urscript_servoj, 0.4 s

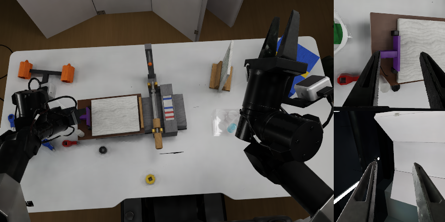R joints 37 109 -106 -40 -48 75, 402 -172 548, 87 -27 42, 46 11 -88, 40. L joints 1 109 -79 29 -16 -12, 408 291 142, 52 -27 -81, 4 -94 34, 51. Camera 159 29 895, 30 -2 -95, -6 -100 0
servoj([0.6438, 1.9044, -1.8442, -0.6902, -0.8465, 1.3051]) # right
rq_move(147) # right
servoj([0.0123, 1.9098, -1.3733, 0.5080, -0.2810, -0.2091]) # left
rq_move(118) # left

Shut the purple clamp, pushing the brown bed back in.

servoj([0.6449, 1.9038, -1.8425, -0.6904, -0.8447, 1.3051]) # right
rq_move(145) # right
servoj([0.0074, 1.9159, -1.3035, 0.4300, -0.2773, -0.2133]) # left
rq_move(119) # left
